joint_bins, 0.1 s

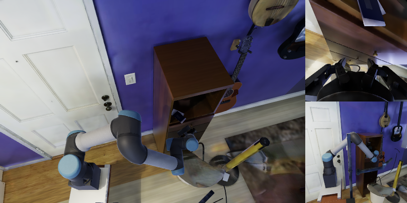R joints -269 -36 85 -144 -54 -120, 710 298 -62, 6 59 -80, 82 43 38, 66. Camera 446 -258 1325, 1 51 -86, 100 -1 0

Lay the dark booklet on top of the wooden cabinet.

128 127 125 136 126 125 197
